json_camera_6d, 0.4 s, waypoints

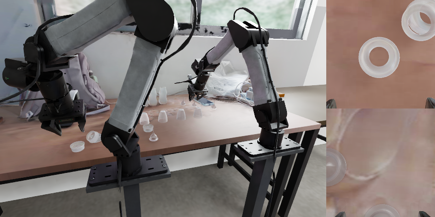R 185 -60 974, -17 67 73, 94 -12 32, 49. L -283 65 498, -11 74 67, 95 -13 30, 60. Camera 324, 0 -94 -34
{"right": {"position": [0.185, -0.060, 0.974], "rotation": [-0.300, -0.736, 0.607, 0.940, -0.117, 0.322], "gripper": 0.049}, "left": {"position": [-0.283, 0.065, 0.498], "rotation": [-0.306, -0.663, 0.684, 0.946, -0.128, 0.299], "gripper": 0.060}}

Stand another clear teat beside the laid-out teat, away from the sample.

{"right": {"position": [0.190, -0.029, 0.973], "rotation": [-0.312, -0.690, 0.653, 0.940, -0.121, 0.320], "gripper": 0.048}, "left": {"position": [-0.288, 0.053, 0.501], "rotation": [-0.230, -0.701, 0.675, 0.967, -0.083, 0.243], "gripper": 0.060}}
